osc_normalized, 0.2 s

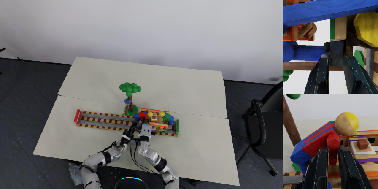R 405 -26 164, 99 -1 -12, -2 -100 -9, 11. L 405 31 74, 89 -45 0, -1 -1 -100, 16. Camera 49 -21 1073, 49 3 -87, 9 -100 1

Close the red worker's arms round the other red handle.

[-0.004, 0.018, 0.021, 0.007, -0.002, -0.002, 0.81, 0.000, 0.000, 0.000, 0.000, 0.000, 0.000, 0.66]
